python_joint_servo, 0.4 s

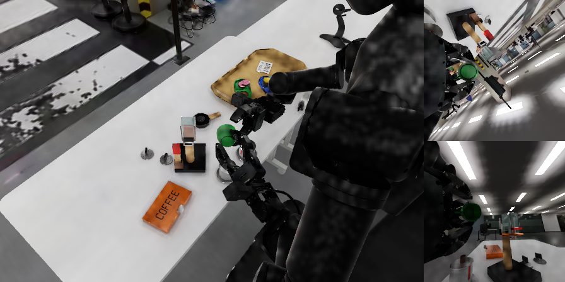R joints -23 -19 33 -56 -69 59 68, 335 30 196, 7 97 24, -4 25 -97, 80. L joints 6 35 -68 -92 70 -60 -13, 322 65 210, 90 -42 13, -36 -54 76, 60. Camera 5 535 918, 38 -48 -79, -78 -62 0
right.servo_j([-0.393, -0.327, 0.584, -0.976, -1.198, 1.029, 1.193])
right.gripper.move(0.080)
left.servo_j([0.107, 0.610, -1.180, -1.600, 1.229, -1.048, -0.222])
left.gripper.move(0.060)

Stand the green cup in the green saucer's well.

right.servo_j([-0.389, -0.303, 0.572, -0.994, -1.216, 1.033, 1.143])
right.gripper.move(0.040)
left.gripper.move(0.019)
